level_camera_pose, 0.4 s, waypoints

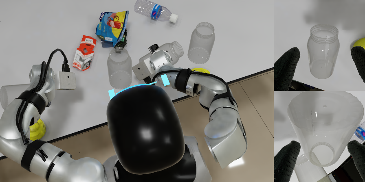R 79 905 679, 8 78 62, -50 -51 70, 71. L -275 861 531, -24 90 35, 11 39 -92, 73. Camera 967, 0 85 52, 100 0 0
R520726420508578562450449570071 L431715383476590535511539408073

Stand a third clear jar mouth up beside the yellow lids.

R518726409513577563456448573064 L431715383476590535511539408074
